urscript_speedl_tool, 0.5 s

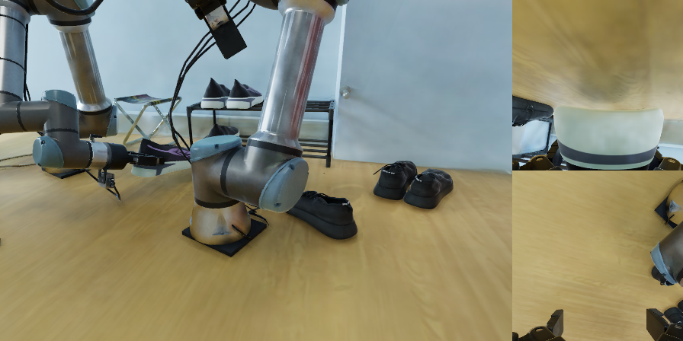R -20 5 340, 49 87 4, -7 0 100, 88. L -326 327 914, 57 32 75, -81 6 59, 86. Camera 426, 0 38 93, 100 1 0

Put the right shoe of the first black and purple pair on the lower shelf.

speedl(in_tool([0.000, 0.000, 0.000, 0.00, 0.00, 0.00]), a=5) # right
rq_move(0) # right
speedl(in_tool([-0.001, -0.001, 0.001, 0.01, 0.00, 0.00]), a=5) # left
rq_move(121) # left
